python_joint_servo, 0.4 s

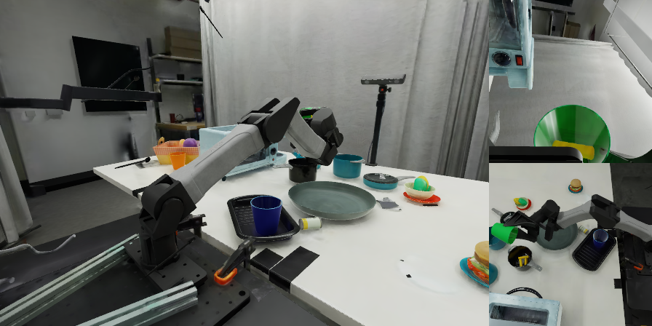R joints -6 155 117 73 -63 -62, 664 67 251, 46 85 27, -19 -20 96, 67. Camera -155 -383 327, 68 69 -26, 70 -71 -3
arm.servo_j([-0.100, 2.707, 2.045, 1.281, -1.094, -1.084])
arm.gripper.move(0.067)

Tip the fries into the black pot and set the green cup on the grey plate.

arm.servo_j([-0.088, 2.915, 2.271, 1.224, -1.080, -1.998])
arm.gripper.move(0.062)
